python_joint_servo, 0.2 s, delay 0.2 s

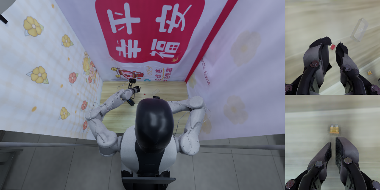R joints 9 -63 -41 -110 78 53 -23, 362 -106 49, 35 0 -94, -3 -100 -1, 6. L joints 30 -52 -17 -86 -2 17 -23, 549 76 135, 57 -52 -64, -30 -85 42, 8. Camera -7 28 1303, 38 1 -92, 1 -100 -1
right.servo_j([0.163, -1.107, -0.718, -1.928, 1.354, 0.919, -0.405])
right.gripper.move(0.006)
left.servo_j([0.529, -0.907, -0.305, -1.505, -0.037, 0.303, -0.407])
left.gripper.move(0.008)

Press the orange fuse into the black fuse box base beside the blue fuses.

right.servo_j([0.186, -1.197, -0.810, -1.827, 1.412, 0.807, -0.396])
right.gripper.move(0.028)
left.gripper.move(0.007)
